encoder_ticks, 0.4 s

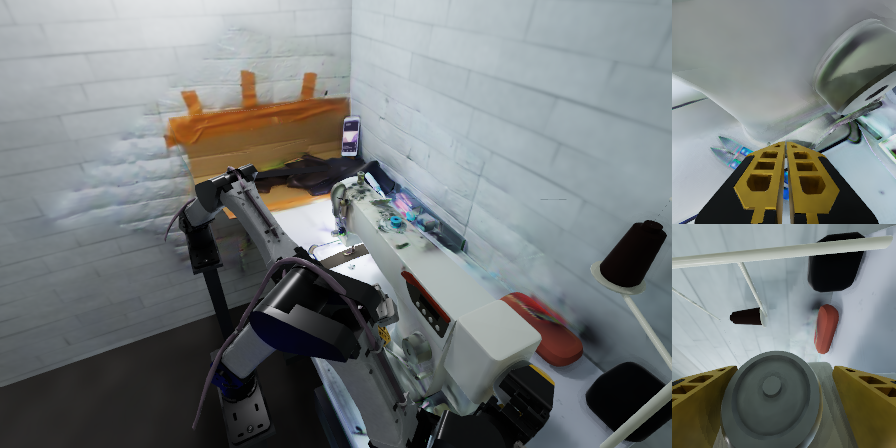R joints -54 121 58 63 -66 93, 394 -525 160, 98 21 0, -1 5 -100, 93. L joints -70 140 105 -11 -37 -30, 297 -293 58, 76 -33 -56, -41 -91 -1, 0. Camera 19 -639 680, 35 72 -60, 90 -43 0
1433,3428,2709,2763,1296,3105,93,1248,3637,3240,1927,1628,1701,0

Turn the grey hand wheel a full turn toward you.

1440,3309,2825,2150,1345,2774,94,1248,3640,3240,1925,1641,1700,0
